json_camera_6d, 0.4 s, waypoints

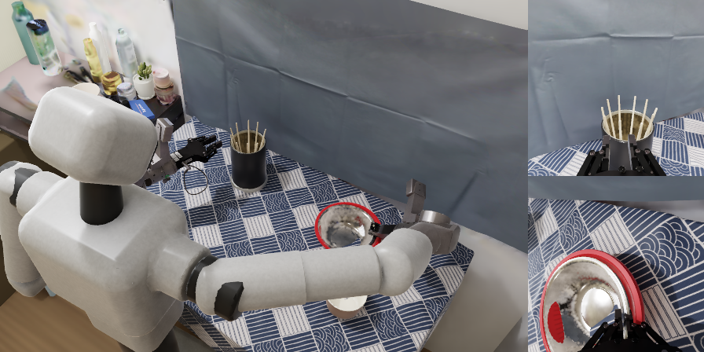R 302 157 1362, -32 11 94, 87 43 24, 4. L -138 -97 1394, 80 -44 41, 60 56 -57, 23. Camera 1154, 0 -68 -73
{"right": {"position": [0.302, 0.157, 1.362], "rotation": [0.380, -0.893, 0.239, 0.867, 0.434, 0.244], "gripper": 0.004}, "left": {"position": [-0.138, -0.097, 1.394], "rotation": [-0.014, -0.701, -0.713, 0.600, 0.565, -0.567], "gripper": 0.023}}

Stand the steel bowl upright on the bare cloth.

{"right": {"position": [0.301, 0.151, 1.354], "rotation": [0.379, -0.894, 0.238, 0.868, 0.432, 0.243], "gripper": 0.000}, "left": {"position": [-0.135, -0.088, 1.394], "rotation": [-0.013, -0.704, -0.710, 0.595, 0.565, -0.571], "gripper": 0.022}}
